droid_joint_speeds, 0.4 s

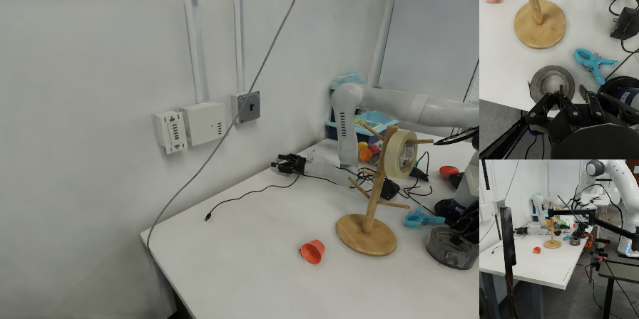R joints -13 38 -20 -129 97 152 45, 437 -282 35, 39 11 -91, 26 -97 0, 45. Camera 428 471 551, 70 -55 -45, -64 -77 -5

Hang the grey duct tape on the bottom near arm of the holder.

[0.00, 0.00, 0.00, 0.00, 0.01, 0.00, 0.00, 1.00]
